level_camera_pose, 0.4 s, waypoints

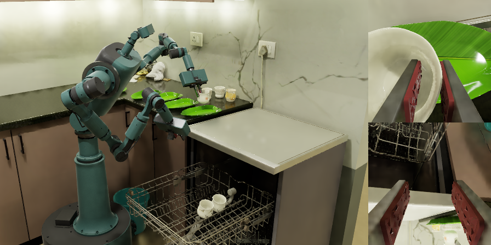R -23 658 1608, 30 77 57, -86 -4 51, 34. L 87 566 2014, 31 78 -54, -89 3 -46, 13. Camera 671, 0 34 94, 100 0 0
R494664652530577557414496551034 L522642753531578446411503454013

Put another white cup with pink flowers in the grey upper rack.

R487650663525574562407501536034 L502645721507582443400502490000
